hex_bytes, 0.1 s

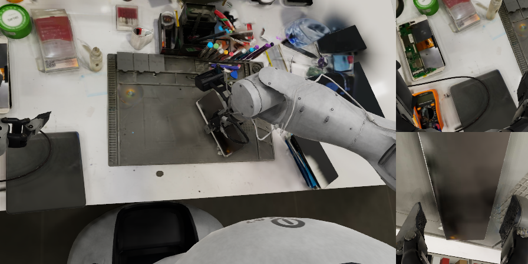R 306 838 239, 0 100 0, 87 0 49, 91. L -159 631 186, 17 61 77, 98 0 -21, 120. Camera 856, 27 93 23, 96 -28 0

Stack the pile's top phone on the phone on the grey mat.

8057FF7EB8008008003BD800800800800800800000
